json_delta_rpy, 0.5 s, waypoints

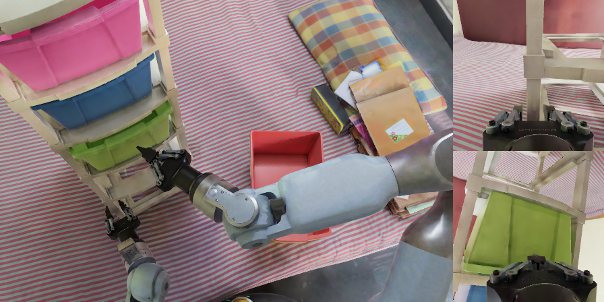R 472 164 488, 71 65 -26, -70 70 -15, 0. L 484 317 132, 87 34 -35, 36 -93 -1, 33. Camera 106 45 1241, 40 -7 -91, -19 -98 0

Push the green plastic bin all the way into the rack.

{"right": {"position": {"x": 4.8, "y": 1.6, "z": 1.9}, "rotation": {"roll": 5.2, "pitch": 6.6, "yaw": -2.5}}, "left": {"position": {"x": -0.2, "y": 0.5, "z": -0.2}, "rotation": {"roll": -0.3, "pitch": 0.1, "yaw": -0.6}, "grip": 0.33}}
